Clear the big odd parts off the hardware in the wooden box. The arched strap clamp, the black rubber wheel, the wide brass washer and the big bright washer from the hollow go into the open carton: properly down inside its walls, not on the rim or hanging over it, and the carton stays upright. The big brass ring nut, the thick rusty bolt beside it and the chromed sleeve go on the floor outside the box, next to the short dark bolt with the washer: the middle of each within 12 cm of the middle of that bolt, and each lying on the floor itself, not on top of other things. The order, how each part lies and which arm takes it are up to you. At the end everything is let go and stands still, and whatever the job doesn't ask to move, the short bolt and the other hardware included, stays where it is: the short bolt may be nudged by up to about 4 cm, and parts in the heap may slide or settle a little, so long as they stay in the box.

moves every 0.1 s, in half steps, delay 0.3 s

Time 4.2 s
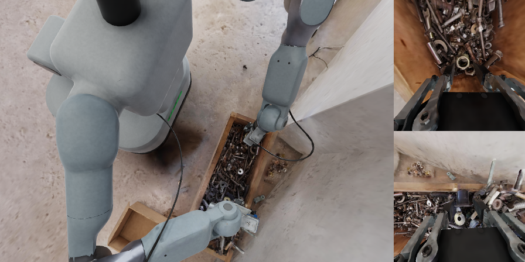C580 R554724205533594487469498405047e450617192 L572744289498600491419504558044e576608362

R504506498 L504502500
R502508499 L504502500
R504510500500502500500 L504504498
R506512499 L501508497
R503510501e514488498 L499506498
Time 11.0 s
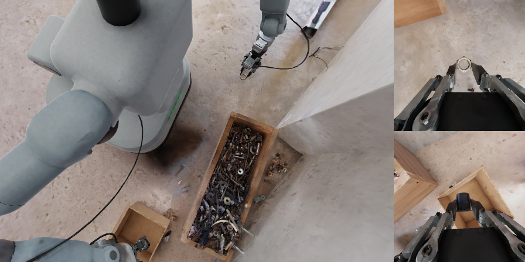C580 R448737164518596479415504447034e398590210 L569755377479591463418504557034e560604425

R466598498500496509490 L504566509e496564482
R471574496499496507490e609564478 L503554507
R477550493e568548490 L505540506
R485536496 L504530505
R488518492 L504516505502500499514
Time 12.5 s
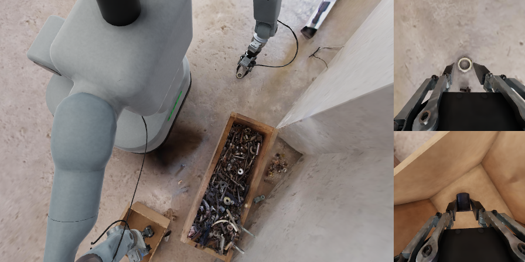C580 R447769164516596479415503447034e440607191 L569776386478590463418503557044e560622419

hold
hold
R497500499500500500520
R497500499500500500520
R500500500500500500516
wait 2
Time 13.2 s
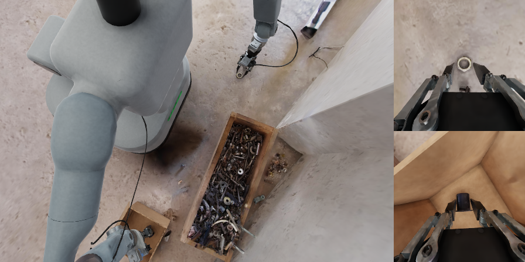C580 R446769163516596479415502447049e440606191 L569776386478590462418503557044e559622420

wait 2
R499474503 L499478498
R498448505 L499456498
R493414510 L501430482
R497394517 L496416469
R517384518502504495500 L496410434496496495480e468438559
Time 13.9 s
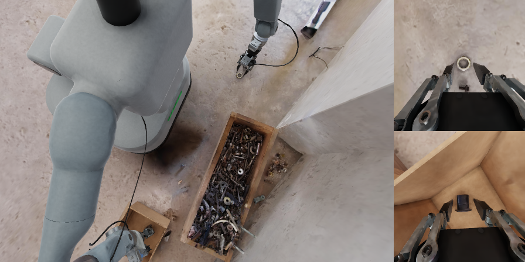C580 R446764163516596478416502446053e430602194 L570772387478590463418503557044e558618423

R546380518501504493500e352460591 L494412410495490489480e458448561
R572396513499488494494e431462552 L489422382492488488486
R568418514501470497494 L488432371494490487500
R568440517503458501500 L487436373495490489500
R575450514501452502500 L487436378495490489500e493500508
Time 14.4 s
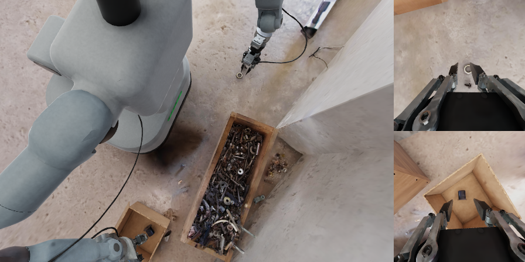C580 R449736166516597479417502444051e398588208 L570753373487592462414509551025e553605434

R592460517501450502500 L488438380495492489500e496510502
R599466518501448502500e542492467 L487438378494492487500
R605470517503448501500e551496463 L486440379495490489500
R601472517502448504500 L483440378495492489500
R598472512502450504500 L486440381495492489500
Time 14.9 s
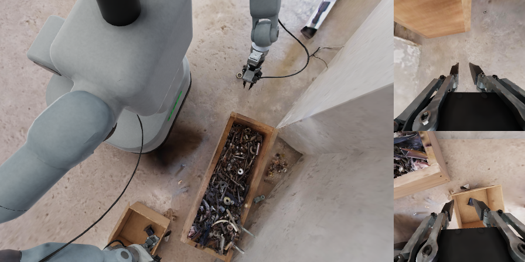C580 R469724170521597488449501414047e398586208 L570738345503592461411520541024e553604434

R602470510501450502500 L485440381495492489500e530532455
R602470510501450502500 L485442383497492488500e533540447
R602472514501450502500 L485442381497492488500
R598476521501450502500 L487448378496492486500
R592480528501452502500 L492456378496490486500
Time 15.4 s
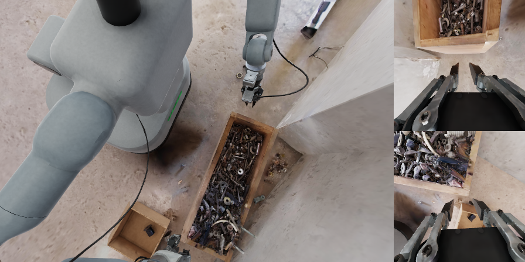C580 R494717175520598501495502400047e411590199 L569724317517590460410531531024e561607421

R590486542497454504500 L511490391500494485500
R591492553495456504500 L524522394500494487500
R591500581493456508500 L533562414502496495500e518524377
R589506597490454511500 L538582425e507526393
R581512608484450514500e670436487 L549598453
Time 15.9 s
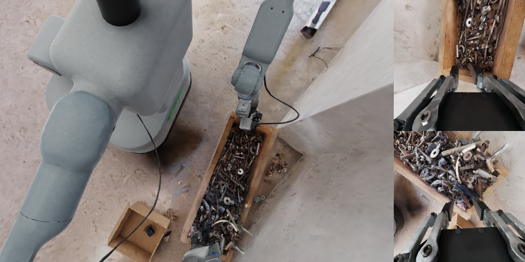C580 R517713184514599507539501408047e431594193 L569719288530587460411541521024e574607392

R578510607485450511500 L541600461
R548528579489464510500 L535584471
R538542562493474508500e616490521 L528570476e489526443
R514546531496486506500e579494518 L523546483e492512455
R504538503497496504500 L515532489
